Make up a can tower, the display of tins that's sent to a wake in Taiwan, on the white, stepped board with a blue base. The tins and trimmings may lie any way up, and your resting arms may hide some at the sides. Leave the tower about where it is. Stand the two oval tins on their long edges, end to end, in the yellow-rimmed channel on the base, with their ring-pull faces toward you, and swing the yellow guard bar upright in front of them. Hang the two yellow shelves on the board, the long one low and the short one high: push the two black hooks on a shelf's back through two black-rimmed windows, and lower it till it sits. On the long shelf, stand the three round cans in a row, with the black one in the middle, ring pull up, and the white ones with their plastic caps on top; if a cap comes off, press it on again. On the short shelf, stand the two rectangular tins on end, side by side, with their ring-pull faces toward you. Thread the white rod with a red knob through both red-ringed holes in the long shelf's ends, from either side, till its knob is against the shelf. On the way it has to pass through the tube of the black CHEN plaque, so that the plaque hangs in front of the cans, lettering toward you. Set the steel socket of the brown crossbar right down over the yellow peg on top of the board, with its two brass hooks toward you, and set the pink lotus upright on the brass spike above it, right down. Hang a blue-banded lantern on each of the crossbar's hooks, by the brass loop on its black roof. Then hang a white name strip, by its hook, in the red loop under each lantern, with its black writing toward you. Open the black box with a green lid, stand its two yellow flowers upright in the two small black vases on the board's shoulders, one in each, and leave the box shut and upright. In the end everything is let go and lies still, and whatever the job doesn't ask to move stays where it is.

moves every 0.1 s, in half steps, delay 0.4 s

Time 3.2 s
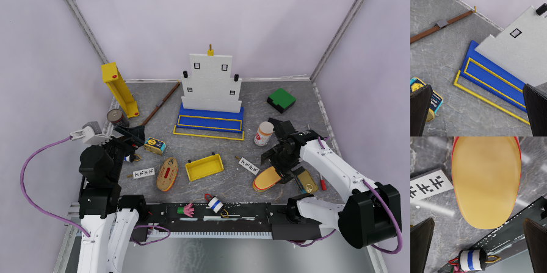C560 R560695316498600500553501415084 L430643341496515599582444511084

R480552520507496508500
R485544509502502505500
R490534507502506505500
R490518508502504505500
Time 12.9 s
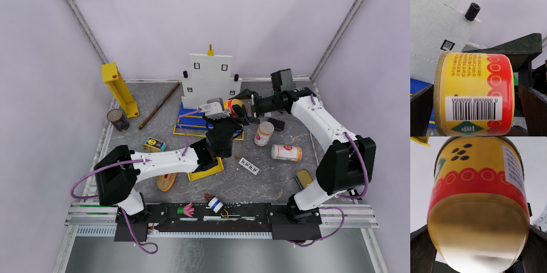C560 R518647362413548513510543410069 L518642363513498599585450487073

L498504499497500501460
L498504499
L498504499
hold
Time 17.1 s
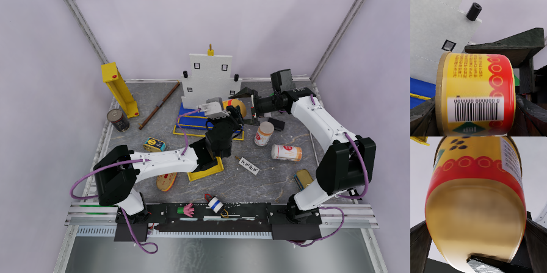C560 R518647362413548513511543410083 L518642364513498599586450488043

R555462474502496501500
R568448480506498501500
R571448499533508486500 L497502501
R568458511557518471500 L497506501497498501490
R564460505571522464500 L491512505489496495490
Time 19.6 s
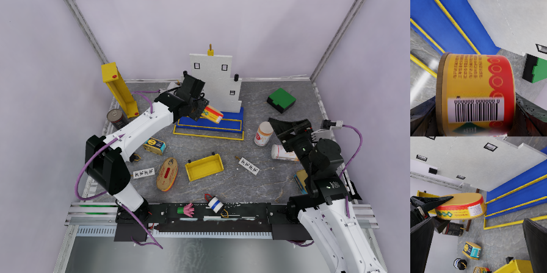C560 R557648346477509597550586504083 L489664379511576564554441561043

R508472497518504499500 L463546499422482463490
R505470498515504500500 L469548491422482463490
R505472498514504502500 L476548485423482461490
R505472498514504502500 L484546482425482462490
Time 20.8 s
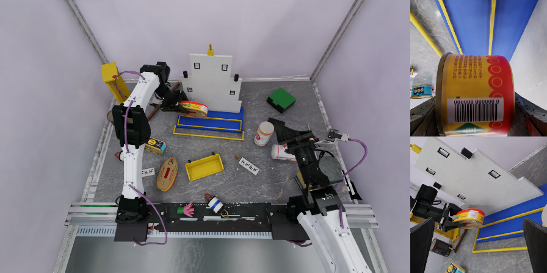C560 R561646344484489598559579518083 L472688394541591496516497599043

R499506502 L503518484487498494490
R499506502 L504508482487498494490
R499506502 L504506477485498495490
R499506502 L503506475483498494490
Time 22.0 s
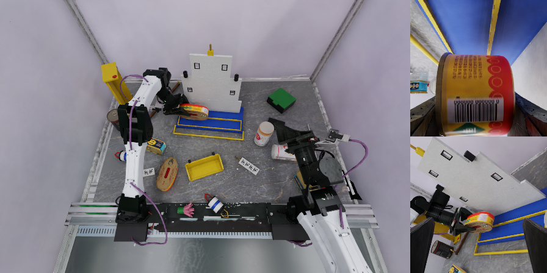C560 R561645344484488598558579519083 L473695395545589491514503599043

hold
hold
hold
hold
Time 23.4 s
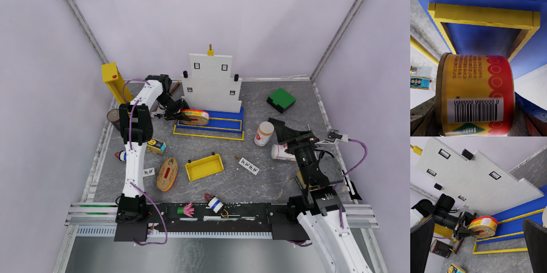C560 R561646344484489598558579518083 L473702391548586484513511599043

L504482511508500497490
L504482511508500497490
L503482508507500499490
L502484505
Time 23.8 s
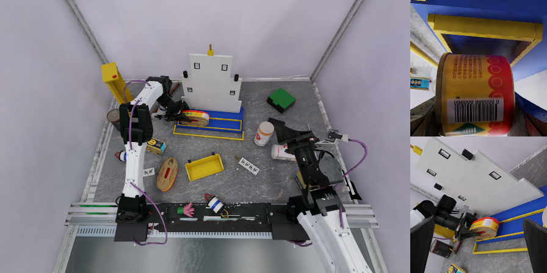C560 R561646344484489598558579518083 L473703391548586484513511599043

L502484505
L501484503
L501484503
L501484503
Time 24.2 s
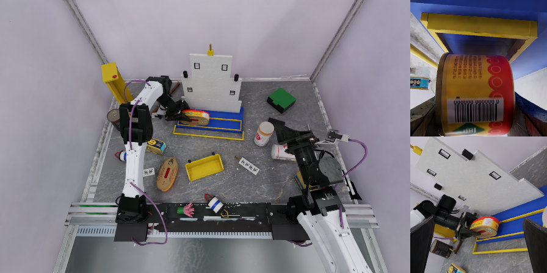C560 R561646344484489598558579518083 L474703392549586486513509599043

L501486503
L502490501
L500496500
hold
hold
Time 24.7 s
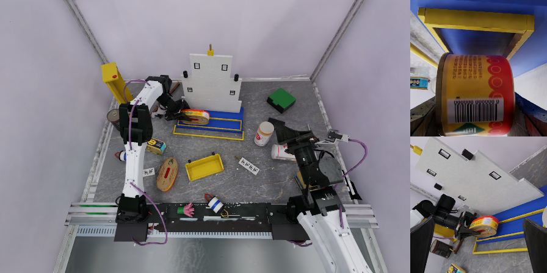C560 R561646344484489598558579518083 L474702392549586487512508599043

hold
hold
hold
hold
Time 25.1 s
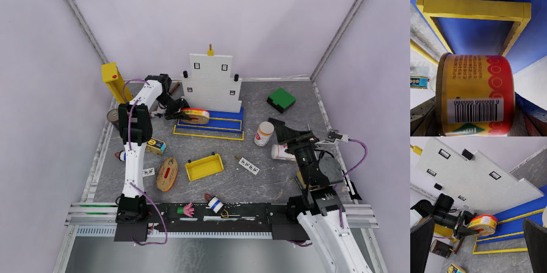C560 R561646344484489598558579518083 L474700392549586488512507599043

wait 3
L501520503501500503490
L502534505502500505490
L499538502500500504490
L495542496498502505490
L493540492495502506490
L495536491495502506490
L495534491495502506490
L495534491495502506490
L495534491495502506490
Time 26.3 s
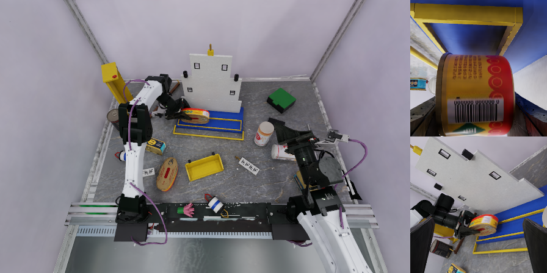C560 R561646344484489598558579518083 L474701393550586489512505599043

L495534491495502506490
L494534493496502505490
L496530494
L497524497
L499520497
L499514497
L499510497
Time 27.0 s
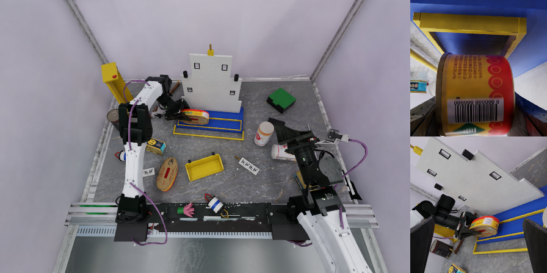C560 R561645344484489598558579518083 L473703393548587489512506599043

L501510498
L501510498
L501510498
L499510497
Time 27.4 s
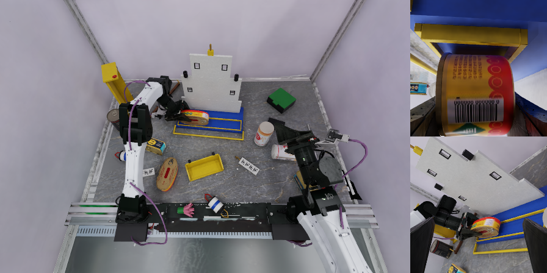C560 R561645344484489598558579519083 L473704393548587488512507599043

L498510499
L496510498
L496510498
L496508498
L496510498
L502494496499500497524
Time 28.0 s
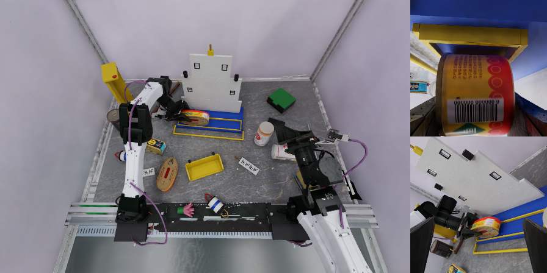C560 R561645344484489598558579519083 L473704393549586488512507599043

L508478497501500492524
L497456492499502493523
L487426490499504493500
L484408493498504495500
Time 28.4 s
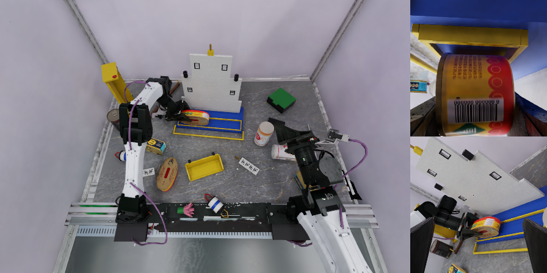C560 R561645344484488598558579519083 L473704393549586488512507599043

L481402498498502495500
L482422505501498498500
L486444507502494501500
L490460502
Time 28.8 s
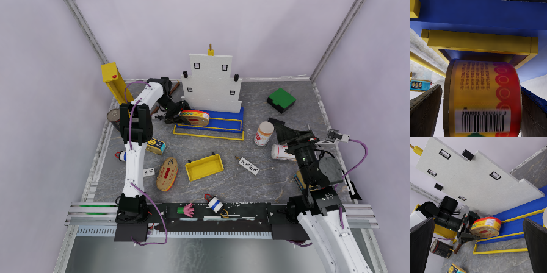C560 R561645344484488598558579519083 L473703391549586485514509599066

L494466504
L494464504
L496464505
L497464503
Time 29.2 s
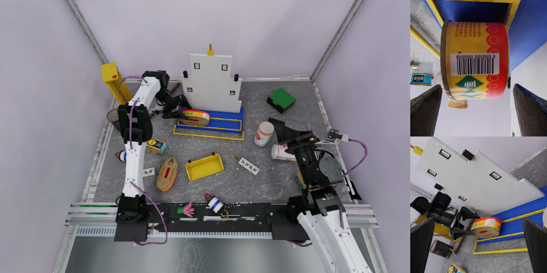C560 R561645344484488598558579519083 L472697393549586486515508599066

L496464505
L497466503
L497468503
L497474503
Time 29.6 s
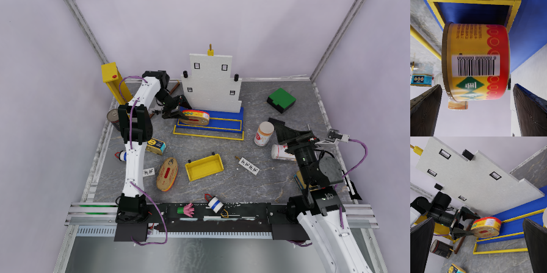C560 R561645344484488598558579519083 L471697393548586486515508599066

L497476503
L498476504
L501478503
L504480502
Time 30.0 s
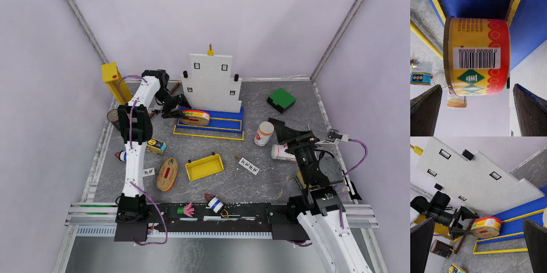C560 R561645344484488598558579519083 L471695393548586486514509599066

L504488502
hold
L503506499
L503506499
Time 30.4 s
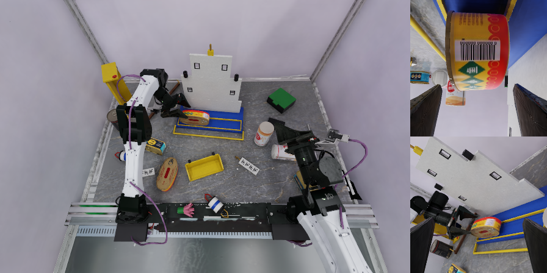C560 R561645344484488598558579519083 L470693393548587487513508599066

L503506499
L503506499
L503506499
L503506499
L503506499
L503506499
L500506500
L501500483506516505518
L500492465512530512518
L500474447522544514513
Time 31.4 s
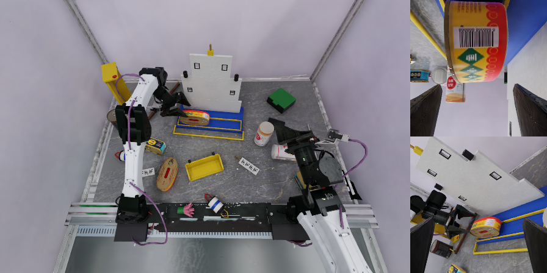C560 R561645344484488598558579519083 L471692394549586488513506599066

L498450436529554518500
L502424428543564517500
L500412428552570517500
L494422410551572518500
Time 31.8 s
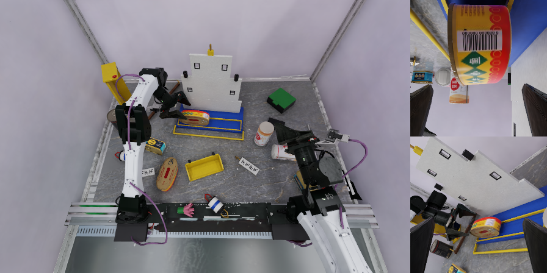C560 R561645344484488598558579519083 L470692392548587487517506598083

L488436405551574518500
L482458393547574521500
L476472388545576522500
L467492384541576525500
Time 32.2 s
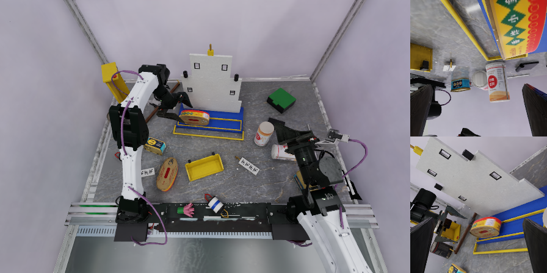C560 R561645344484488598558579519083 L471681381540591490542492590083

L461502382539578526500
L451518384533578528500
L445528388531578529500
L438542400528578530500
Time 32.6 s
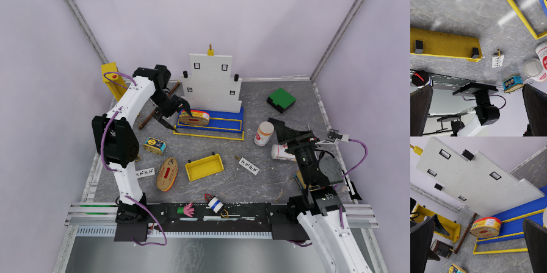C560 R561645344484488598558579519083 L470672361532595495569481569083

L433550411525580531500
L432560432524578530500
L433566448522578530500
L442570474521572527500
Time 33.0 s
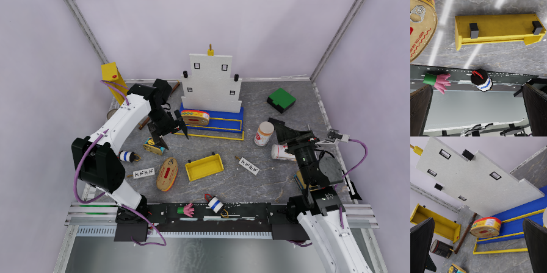C560 R561645344484488598558579519083 L464672340521598497590482539083

L449572492519566526500
L461572509517554521500
L470572517514544517500
L482560511506526511500
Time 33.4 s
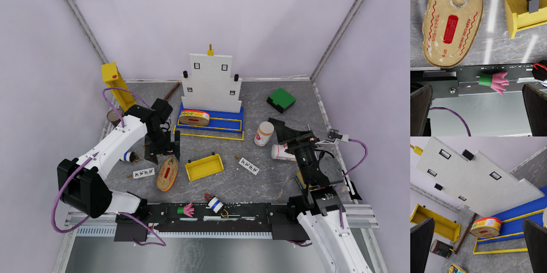C560 R561645344484488598558579519083 L455680324510600498599490505083

L491548505499514506500
L495534506500508504500
L495526506500506504500
L497520507500506504500
